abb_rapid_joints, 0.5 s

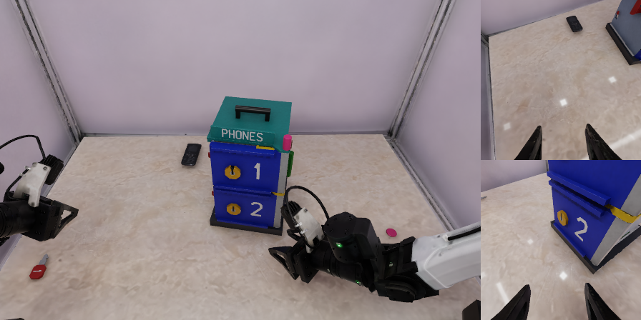R joints 63 83 25 30 15 8, 214 -84 99, 62 64 -46, 71 -70 -1, 59. L joints 7 42 35 -36 19 20, 252 372 177, 73 -24 -64, -36 -93 -5, 46. Camera -174 19 664, 76 -2 -65, -2 -100 0
T_ROB_R: MoveAbsJ [62.6,83.0,25.3,29.6,14.9,7.9], vmax, fine, tool0;
T_ROB_R: g_MoveTo 58.6;
T_ROB_L: MoveAbsJ [6.5,41.8,35.2,-35.6,19.1,19.9], vmax, fine, tool0;
T_ROB_L: g_MoveTo 46.0;

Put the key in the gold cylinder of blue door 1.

T_ROB_R: MoveAbsJ [63.6,82.2,27.1,37.8,16.0,8.3], vmax, fine, tool0;
T_ROB_R: g_MoveTo 60.2;
T_ROB_L: MoveAbsJ [21.4,40.8,27.0,-34.2,24.8,24.5], vmax, fine, tool0;
